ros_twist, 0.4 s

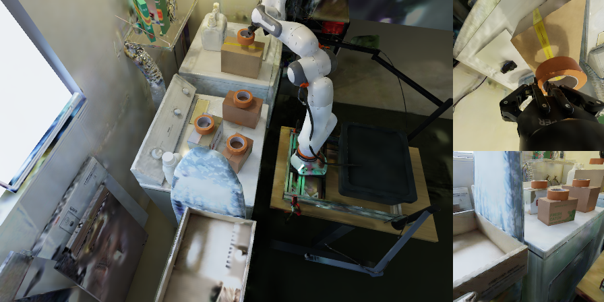R 470 -597 337, 43 -29 -85, 54 84 -1, 21. Camera 277 834 1257, 13 -50 -85, -97 -24 -1

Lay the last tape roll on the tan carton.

twist: {linear: {x: 0.001, y: -0.001, z: 0.000}, angular: {x: 0.01, y: 0.00, z: 0.00}}
gripper: {position: 0.000}
